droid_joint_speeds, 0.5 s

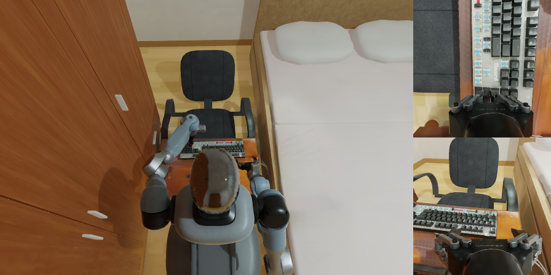R joints -89 80 30 116 6 -31 -5, 410 -205 140, 79 13 -60, 15 -99 -2, 104. L joints 13 -79 18 -52 51 29 80, 553 136 44, 1 7 -100, -100 -1 -1, 14. Camera -166 15 1526, 46 1 -89, -1 -100 -1

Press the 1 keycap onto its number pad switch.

[0.00, 0.00, 0.00, 0.00, 0.00, 0.00, 0.00, 0.00, 0.00, 0.00, 0.00, 0.00, 0.00, 0.00, -0.01, 0.72]
